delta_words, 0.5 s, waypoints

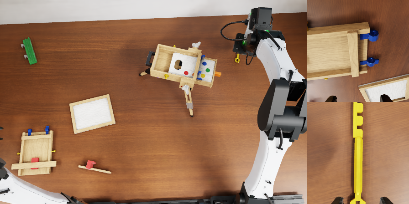R 342 819 546, 12 87 48, 97 -1 -23, 26. L -486 781 201, 44 89 16, -7 -14 99, 30. Camera 896, 0 93 37, 100 0 0

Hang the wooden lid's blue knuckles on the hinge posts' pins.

R right 6 down 51 away 21 tipaway 0 open 1 L right 27 down 60 away 7 tipnear 5 tipright 7 close 1
